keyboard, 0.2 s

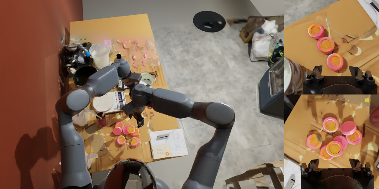R -39 1039 396, -13 99 -10, -62 0 79, 74. L -9 1070 578, 33 93 -13, -38 0 -92, 67. Camera 1146, 0 87 50, 100 -1 0

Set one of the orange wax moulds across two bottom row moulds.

R> a1 L> a1
